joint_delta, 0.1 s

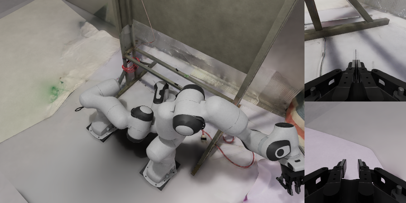R joints -96 -3 29 -126 -54 140 60, 171 -843 335, -32 -61 -73, -76 62 -18, 24. L joints 75 -83 -121 -132 -24 147 -145, 481 181 19, 36 82 -45, 92 -40 0, 2. Camera -428 -495 1383, 45 36 -82, 63 -78 0

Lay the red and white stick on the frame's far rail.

L496511507493503499507498
